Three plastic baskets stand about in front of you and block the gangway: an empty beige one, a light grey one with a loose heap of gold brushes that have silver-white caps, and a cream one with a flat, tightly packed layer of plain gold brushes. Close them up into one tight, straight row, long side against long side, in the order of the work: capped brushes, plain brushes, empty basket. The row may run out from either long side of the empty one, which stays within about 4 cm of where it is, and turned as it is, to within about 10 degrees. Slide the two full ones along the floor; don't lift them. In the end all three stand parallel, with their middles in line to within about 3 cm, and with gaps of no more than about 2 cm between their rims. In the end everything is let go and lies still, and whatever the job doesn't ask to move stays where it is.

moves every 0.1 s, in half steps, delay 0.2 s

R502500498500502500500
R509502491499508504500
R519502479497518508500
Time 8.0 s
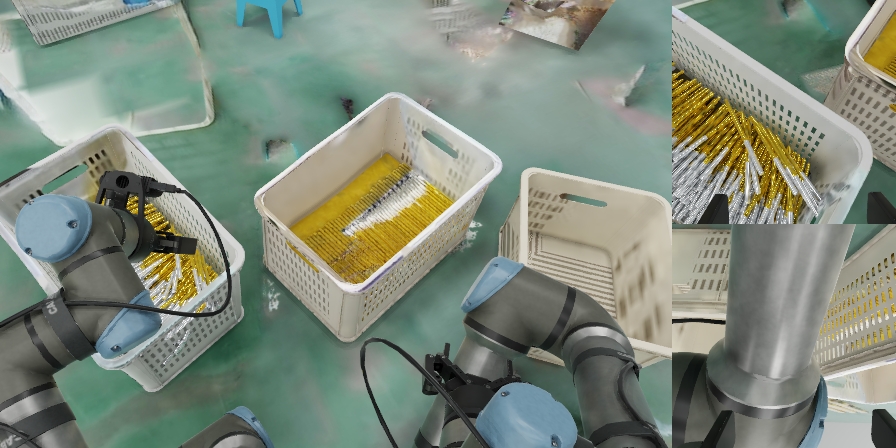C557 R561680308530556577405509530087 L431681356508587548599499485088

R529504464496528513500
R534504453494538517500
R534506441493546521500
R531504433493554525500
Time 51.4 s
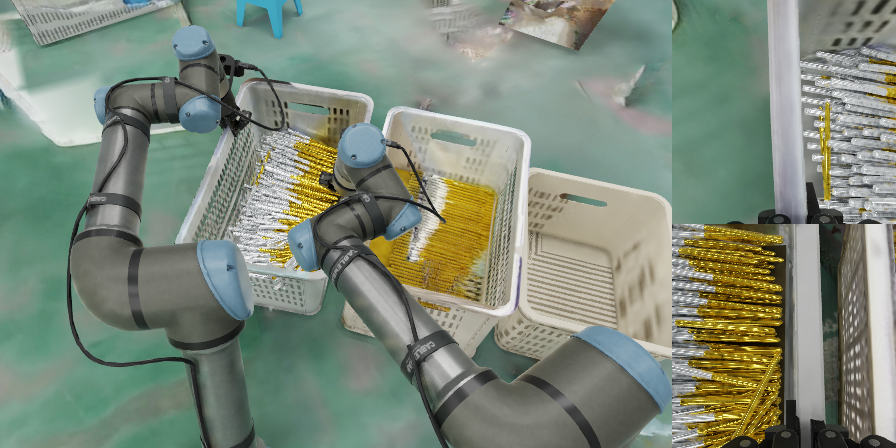C557 R513716410498593538597511479008 L443719459509597523598496479009

R521498505502504500492 L526504514
R517498506 L520504509
R510498503 L513504506
R510498503500502500492 L513504504
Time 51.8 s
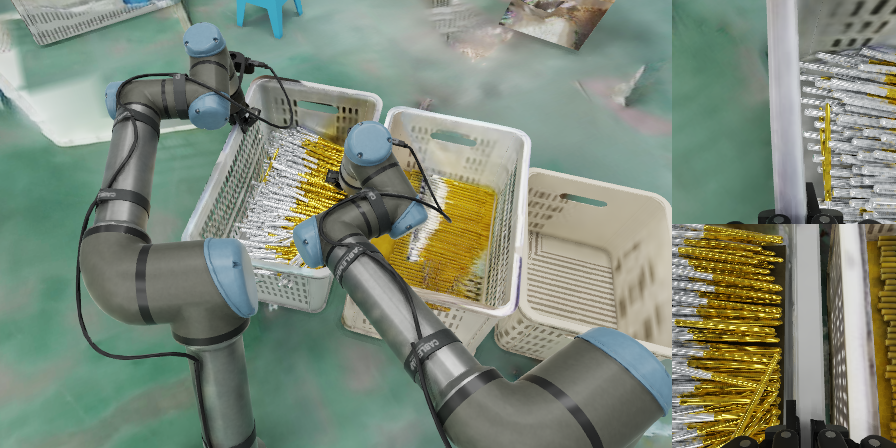C557 R516716411499592539597511477008 L448719462510597523597496476009

R510498503 L513504504498502500491
R508498501 L511504505
R508498501 L509504505
R504500501 L504506501
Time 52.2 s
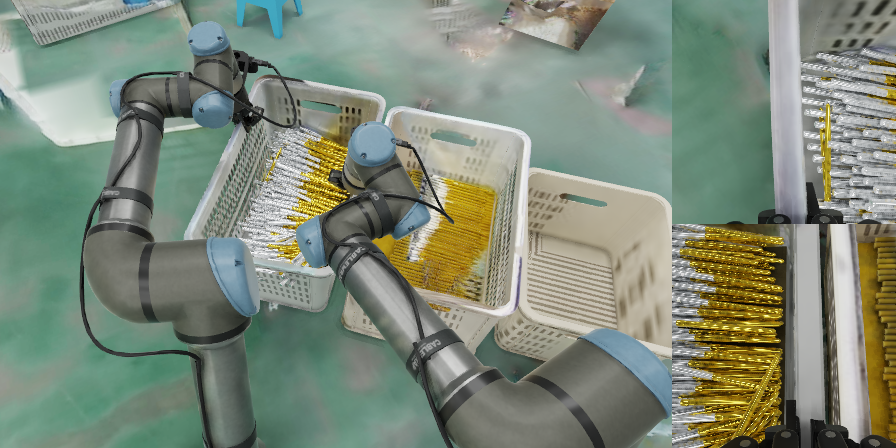C557 R518716411499592539597511476008 L450719462510597523597496476009

R504504499 L504508499
R502506500 L502510500
R504510499 L502512498
R502510500 L500512498
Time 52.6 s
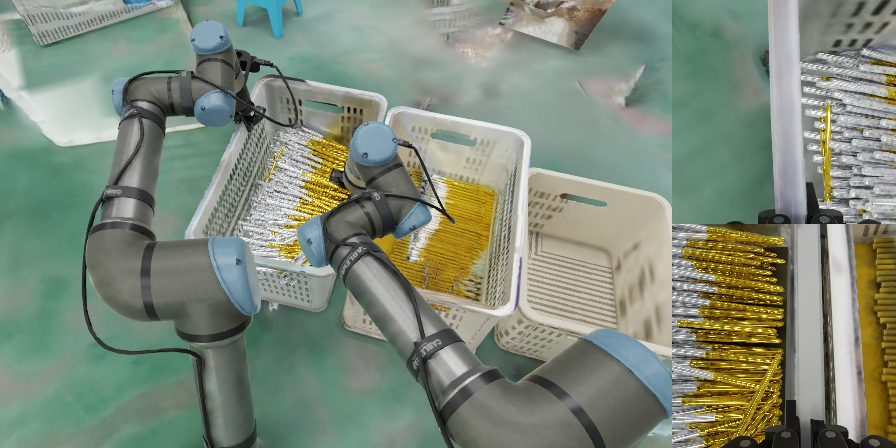C557 R518716411499592539597511476008 L450719463510597523597496476009

R502512500 L502514498
R502510500 L500512498
R502510500 L500510498
R502510500498502498514 L500508498498500500531
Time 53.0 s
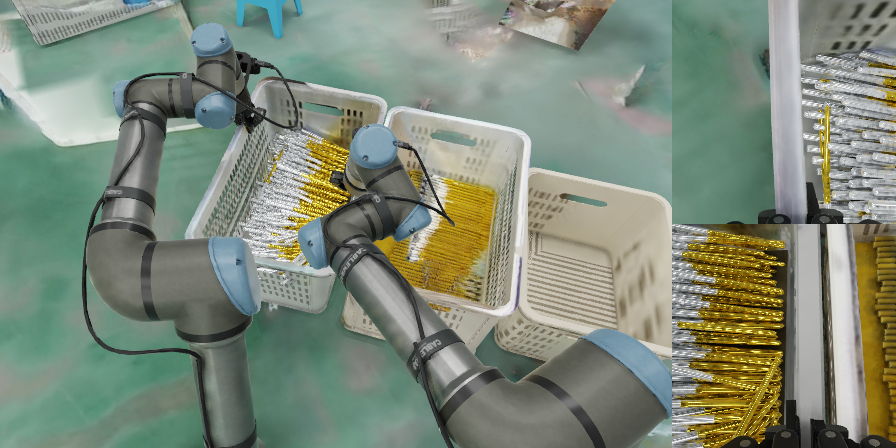C557 R518717411499592539596511476008 L450720463510597523597496476009

R502508500498502498508 L500508498498500500531
R502508500498502498508 L502506498498500500531
R504512497 L501512496498500498519
R503514495 L501512496498500498507
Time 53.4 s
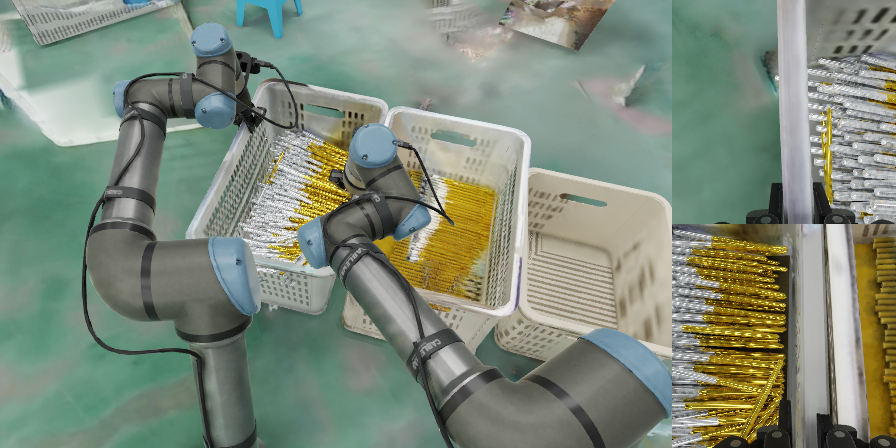C557 R518716412499592539596511475017 L450720463510597523597496476032

R503514495 L501512496
R501514496 L503512495
R501514496 L503512493
R501514496 L503510495
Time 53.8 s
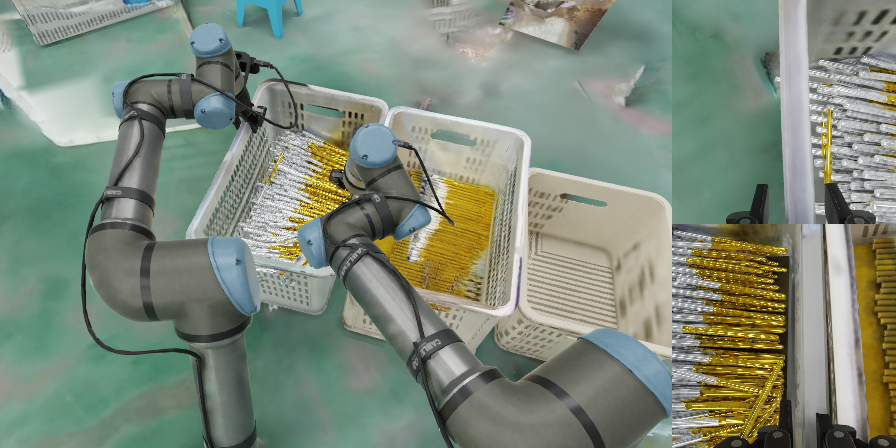C557 R518716412499592539596511475016 L450720463510597524597496476040

R501512496 L502508498
R501512496 L502504498
R501512496 L502504498
R503502495 L502492498
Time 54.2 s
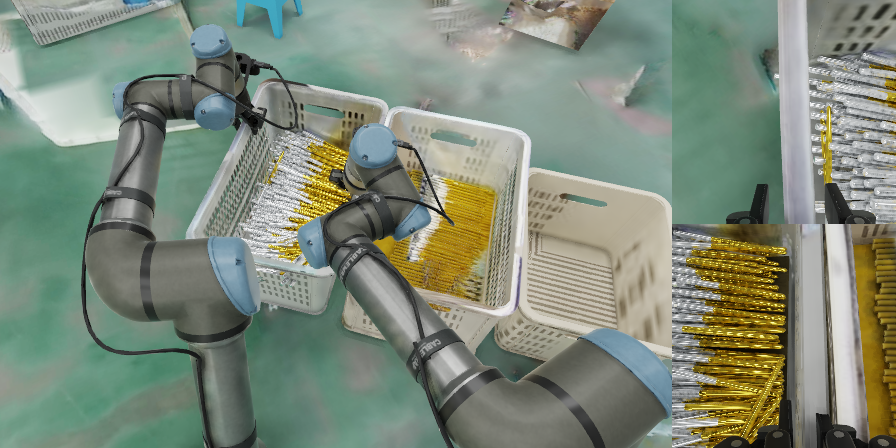C557 R518716412499592539596511475016 L450721463510597523597496476040

R505492495 L500480500
R505482495 L500470500
R504474499 L500470500
R504474499 L500474498
R504474499 L498470500
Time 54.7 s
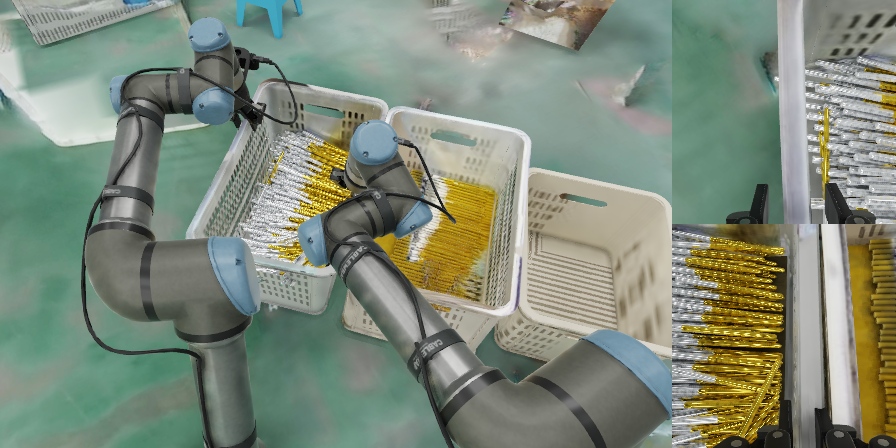C557 R519713411500592539596511475016 L450716463510597523597495476040

R504474497 L498472500
R504474497 L498472500
R504474497500500500523 L500476500
R504474499500500500523 L498474500
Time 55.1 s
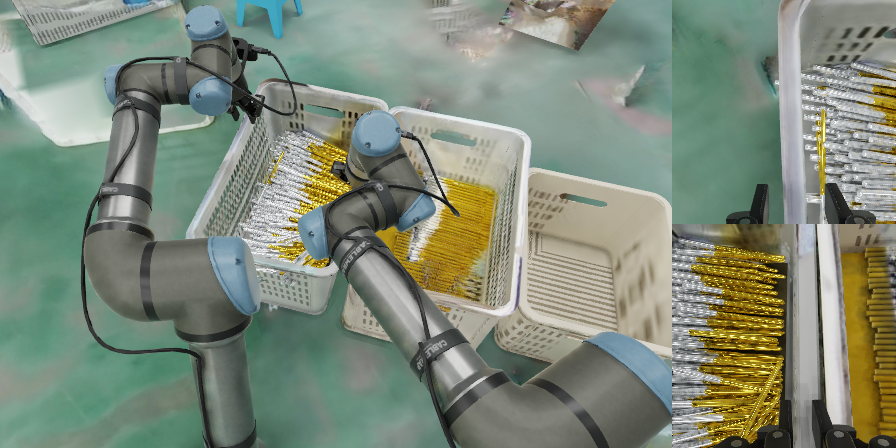C557 R519708411500592539596511475016 L450710463510597523597496476040

R504474497500500500522 L498474500
R504474497500500498510 L498474500
R504474497 L498474500
R504472499 L498474502
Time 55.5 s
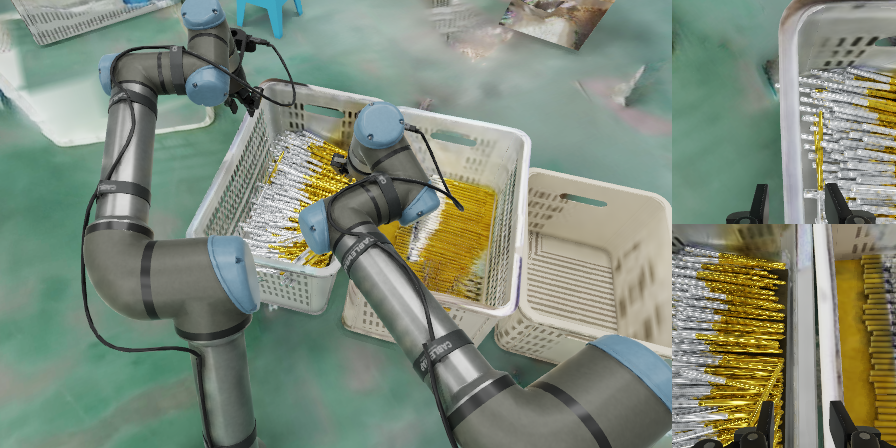C557 R520703411500592539596511475039 L450704463510597523597496476040

R504474499 L498474500
R504474497 L500476500
R504486497 L500488500
R502494498
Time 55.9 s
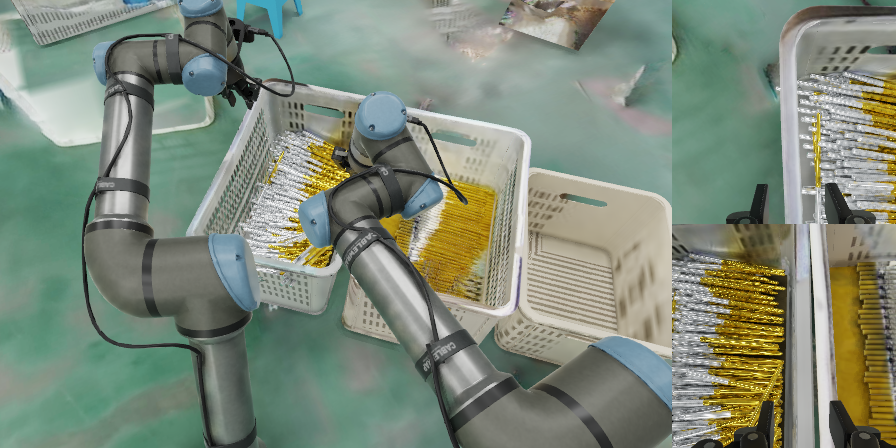C557 R520698411500592539596510475039 L450698463510597523597496476040

L500506500
L500506500
L500506500
L500506500
L500506500
L500504500
L500504500
L500504500
L500504500
L500504500
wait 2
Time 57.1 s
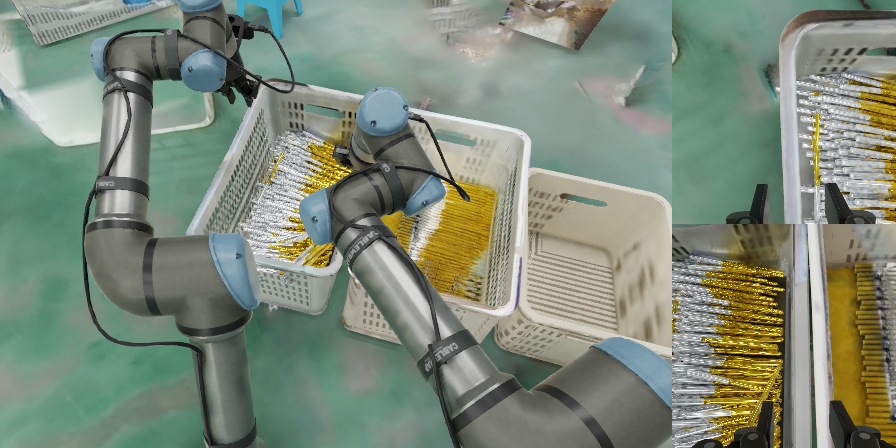C557 R520697410500592539596510475039 L450697463510597523597495476040

hold
hold
hold
hold
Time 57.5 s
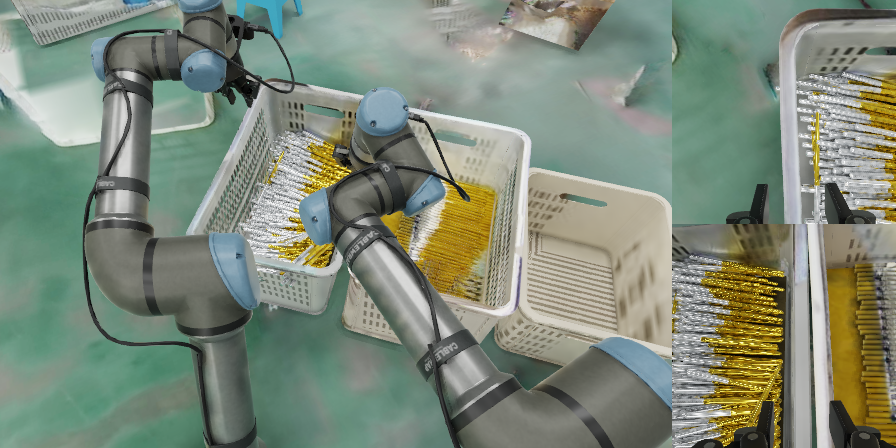C557 R520697410500592539596510475039 L450697463510597522597495476040

hold
hold
hold
hold
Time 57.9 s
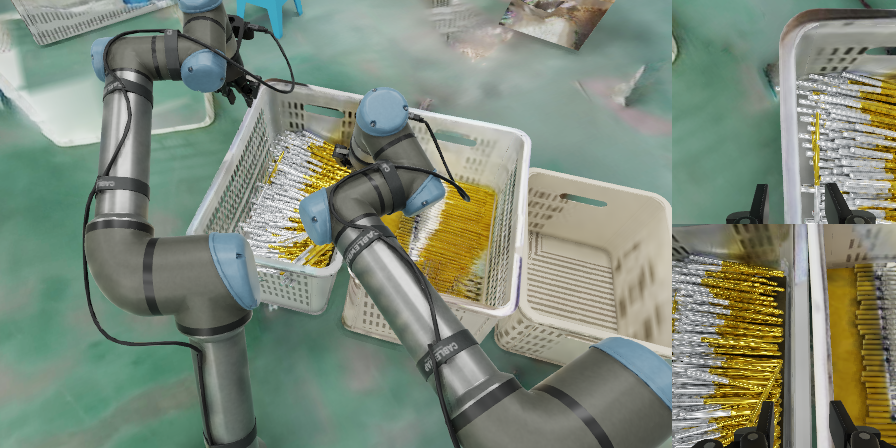C557 R520697411500592539596510475039 L450698463510597522597495476040

hold
hold
hold
hold
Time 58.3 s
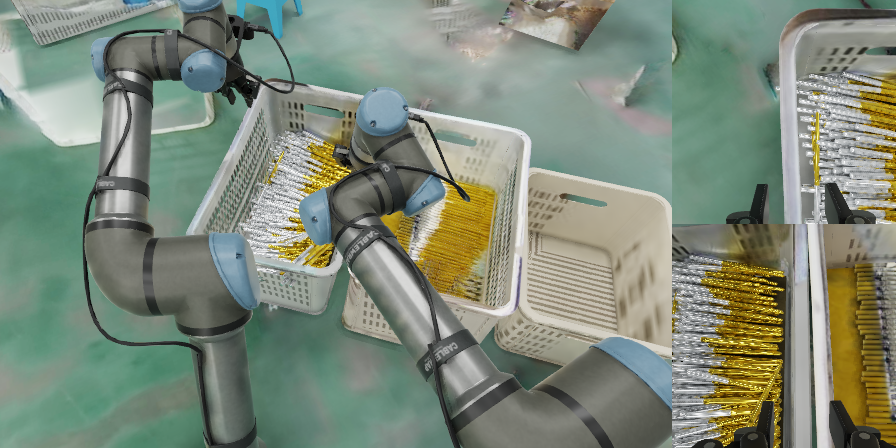C557 R520697411500592539596510475039 L450698463510597522597495476040

done
